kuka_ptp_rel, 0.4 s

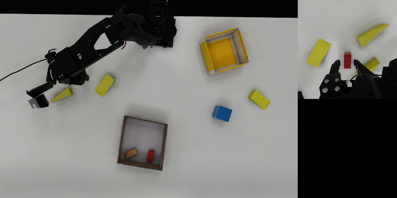R joints 55 23 -11 77 147, 136 -187 38, 1 -1 -100, -2 -100 1, 27. Camera 184 -2 738, -2 0 -100, -11 99 1

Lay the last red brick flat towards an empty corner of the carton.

PTP_REL {A1 0.33, A2 0.57, A3 1.89, A4 -1.84, A5 -0.04}
GRIP(6.3)
